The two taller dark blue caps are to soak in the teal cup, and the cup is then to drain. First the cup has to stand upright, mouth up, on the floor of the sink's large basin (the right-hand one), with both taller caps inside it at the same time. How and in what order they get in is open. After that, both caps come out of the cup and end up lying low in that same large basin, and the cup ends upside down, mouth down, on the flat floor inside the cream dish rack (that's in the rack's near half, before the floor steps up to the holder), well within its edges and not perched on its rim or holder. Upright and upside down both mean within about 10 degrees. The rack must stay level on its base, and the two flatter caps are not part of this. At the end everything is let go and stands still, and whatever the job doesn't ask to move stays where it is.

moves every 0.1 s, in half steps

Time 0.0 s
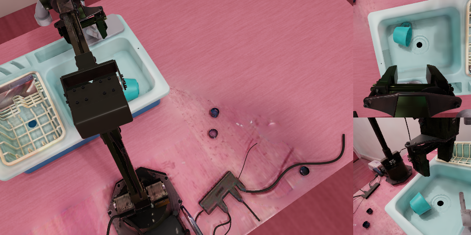C566 R457634356513599491408508461049

R502508493503496495500
R509510487508490490500
R511522479511486481495
R513528472516482473495
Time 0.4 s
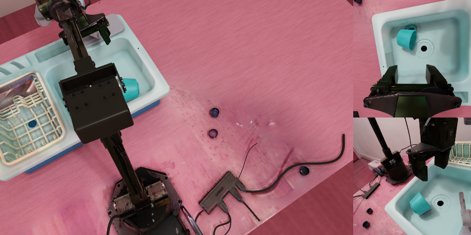C566 R459639353522597494411518458046

R514532465515478471494
R516534465517476471500
R513530470517476471500
R508526475517476471500
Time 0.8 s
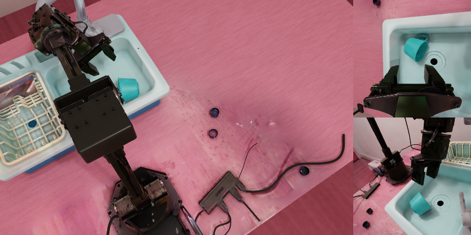C566 R463647348543590507424540449042

R500524485515474469500
R494524493512472468500
R491522498515472469495
R491520498515474469495
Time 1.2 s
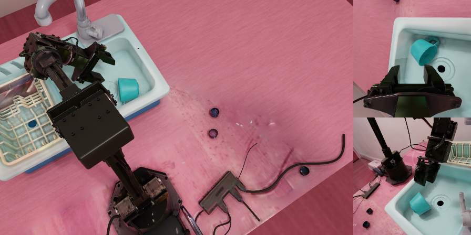C566 R463650347559577523442560445039

R491520498515474469500
R492520500513472470500
R492522500513472470500
R492524500513474470500
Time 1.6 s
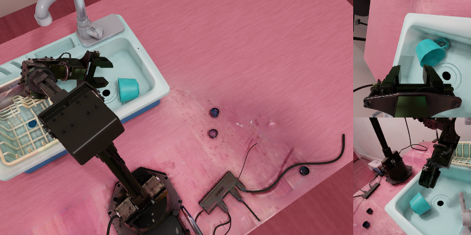C566 R463654347569560540465576445037

R491526498509478477500
R493526498504484484500
R496520499503486489500
R496518501504488491500
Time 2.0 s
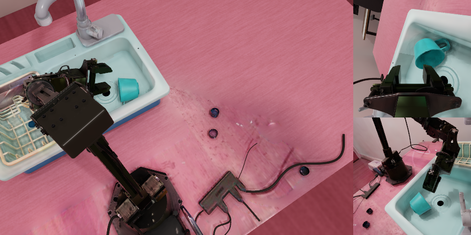C566 R462658347573550547478581446037

R496512501502490493500
R496510499503492495500
R496512499503492497500
R498514500501492496500
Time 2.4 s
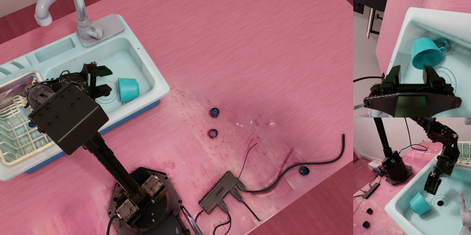C566 R462661347573547549482583447037

R496510501501492498500
R496504501501494498500
R496500499500494500500
hold
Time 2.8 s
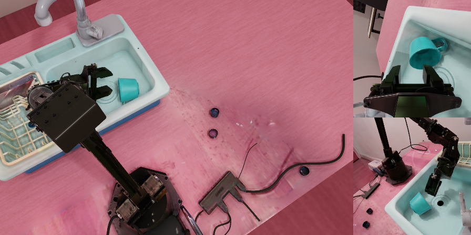C566 R462662347573546550484583447037

hold
hold
R497498503
hold
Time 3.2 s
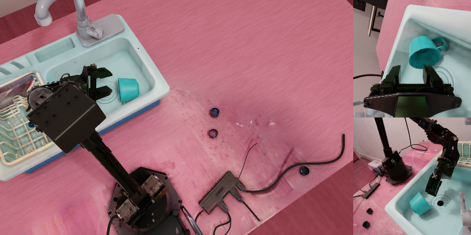C566 R462662347573546551485583447037

hold
hold
R509502502
R516504506500502500500
R521506511
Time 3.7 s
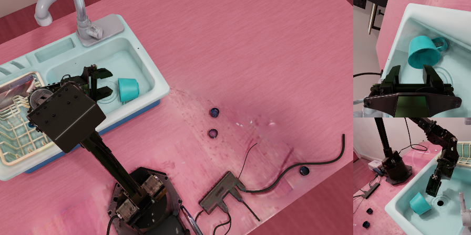C566 R462663347571546553487583446037

R526510514
R528510511
R530510511498506499500
R523506509
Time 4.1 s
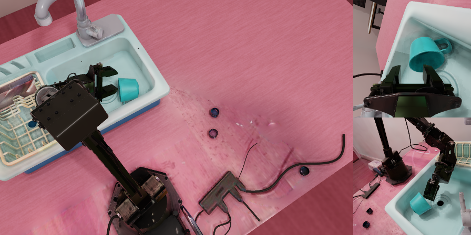C566 R465664349571546553486583446037

R517504508
R512504505500502500463
R509504502500502500463
R507502502500502500477
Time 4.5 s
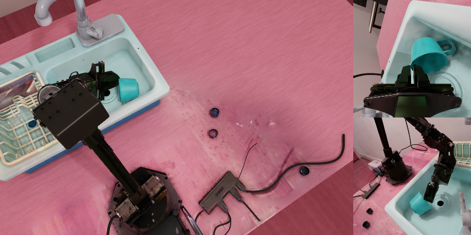C566 R466664350571545554488584446003

R508502500
R508502498
R508502500
R506502500
R501492504501504504499
R496480507504506509499
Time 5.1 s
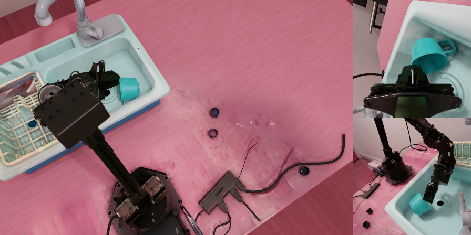C566 R466663350571546554486583447002

R495474512504508517499
R495474514506510523499
R492472518508512531499
R491470523511514536499
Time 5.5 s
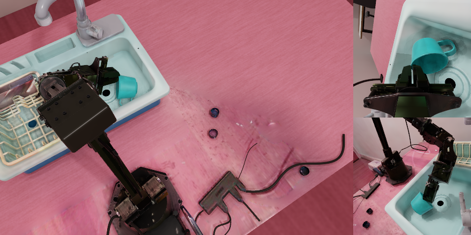C566 R466661352567556548469580449002

R494472524512516538499
R496476524512518538499
R496480524512518538499
R498482523511518536499
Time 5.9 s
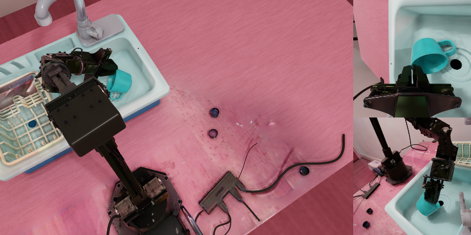C566 R465659355556570544443571458002

R499484521513518536499
R501486520514518538499
R505494511509516537499
R511500503507518533499
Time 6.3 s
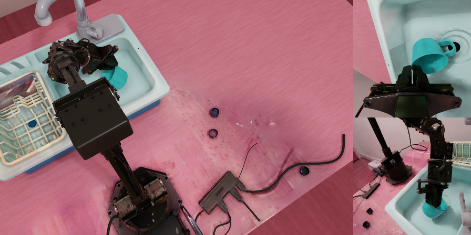C566 R464659358542580542422556471002

R513500501507518533499
R509494504509518537499
R513494501511518536499
R515494500511518536499
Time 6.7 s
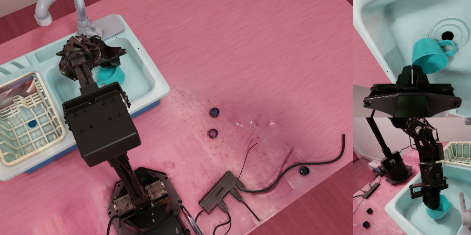C566 R465660359525587542408534483002

R516496498511518534499
R516500498508516533499
R516502498508516533499
R516504498510516530499
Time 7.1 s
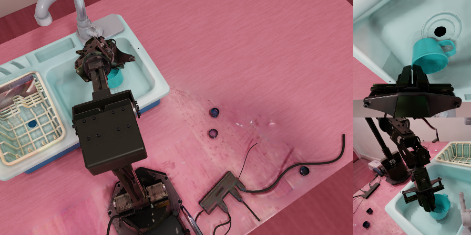C566 R467662358508589545401511497002

R512500499507510521499
R510502498507508519499
R506504499508510523499
R508502498506510517499
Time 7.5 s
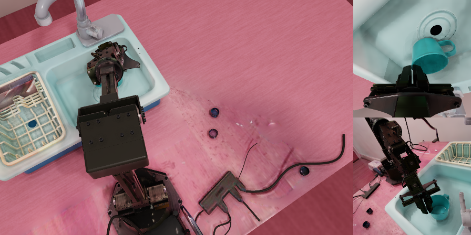C566 R469663357498588548400495504002

R510500498505508513499
R506500499503504512499
R504498499504502507499
hold
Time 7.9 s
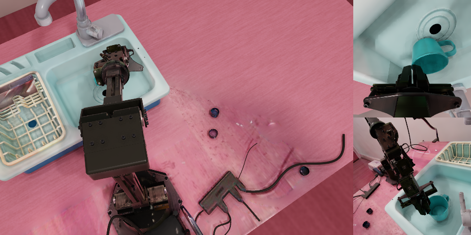C566 R470664357493587549401488507002

hold
R498496500
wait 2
R500498500
R500500500500500500499
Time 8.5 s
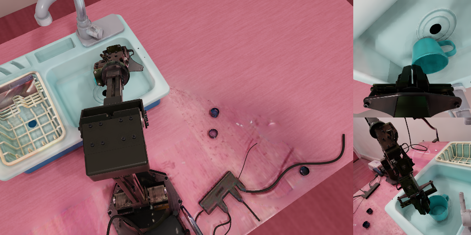C566 R470664357493586550401488507002

R500504500
R500506500498500499499
R500506500498500499519
R500506500498500499519
R500504500498500500513
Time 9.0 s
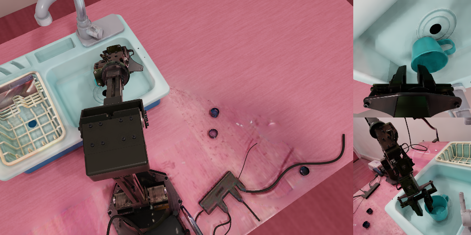C566 R470664357493586550401488507019

hold
hold
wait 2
R497480505502500500500
R499462511504500501500
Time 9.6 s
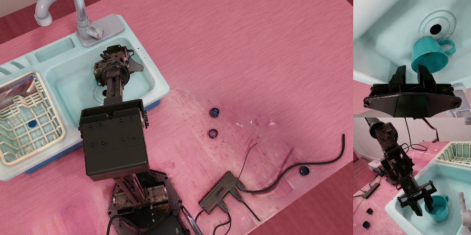C566 R470663357493587549401488507019

R505452503500502502500
R512442499500504502500
R532450490496508501523
R545456484492510500523
